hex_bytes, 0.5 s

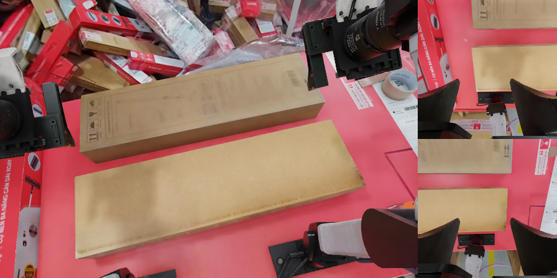R 206 391 318, -8 87 49, 98 -2 20, 87. L -316 399 201, -10 89 45, 98 2 19, 87. Camera 701, -5 89 45, 100 6 0

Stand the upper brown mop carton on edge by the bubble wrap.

9738EFA9193A9A5A0F0009B379CA7E6D69BE5E9000
